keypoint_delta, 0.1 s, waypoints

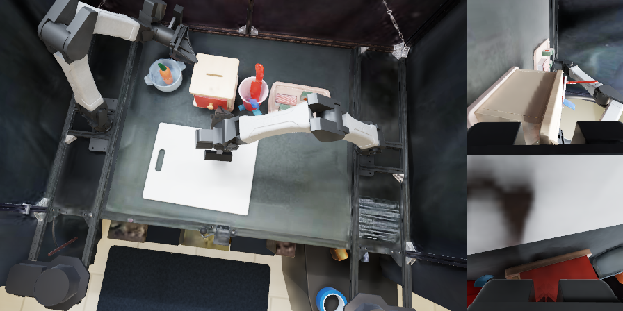R -41 890 380, -21 73 65, -96 -29 1, 2. L -128 844 528, 92 24 -32, 23 -97 -7, 12. Camera 954, 1 97 23, 100 -1 0

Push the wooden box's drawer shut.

R503487507496499501488494501 L500500500496513501502489499
